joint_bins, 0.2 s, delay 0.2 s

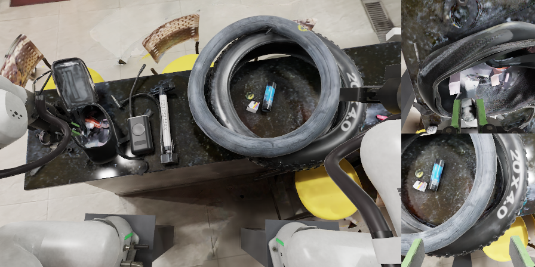R joints -2 -62 -6 -160 -3 126 -5, 350 -353 396, 46 -1 -89, 3 -100 2, 91. L joints 0 -22 28 -161 -2 136 -73, 326 423 159, 2 -22 -98, 97 23 -3, 20. Camera 65 -4 923, 32 3 -95, 3 -100 -2

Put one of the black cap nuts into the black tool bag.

128 128 128 128 128 128 128 255 123 143 127 124 114 144 138 0
